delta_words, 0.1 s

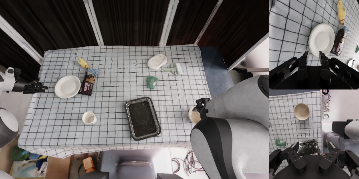R 245 538 102, -1 100 2, -3 2 -100, 85. L -571 757 346, 51 84 19, 80 -54 24, 32. Camera 854, 0 91 41, 100 0 0

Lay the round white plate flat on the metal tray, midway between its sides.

L left 5 down 12 away 10 ccw 2 tipright 2 open 1
